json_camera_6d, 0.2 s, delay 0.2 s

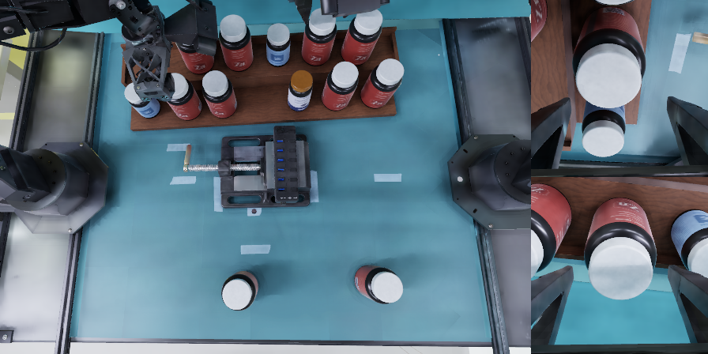R 109 -296 557, 4 23 97, -98 18 0, 66. L -186 -183 582, 2 22 98, 11 97 -22, 66. Camera 676, -3 -22 -97
{"right": {"position": [0.109, -0.296, 0.557], "rotation": [0.171, 0.956, -0.237, -0.985, 0.175, -0.004], "gripper": 0.066}, "left": {"position": [-0.186, -0.183, 0.582], "rotation": [0.994, -0.110, 0.006, 0.109, 0.969, -0.221], "gripper": 0.066}}

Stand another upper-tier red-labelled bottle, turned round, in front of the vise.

{"right": {"position": [0.108, -0.303, 0.559], "rotation": [0.145, 0.960, -0.238, -0.989, 0.149, 0.002], "gripper": 0.066}, "left": {"position": [-0.183, -0.188, 0.589], "rotation": [0.996, -0.092, 0.003, 0.090, 0.969, -0.229], "gripper": 0.066}}
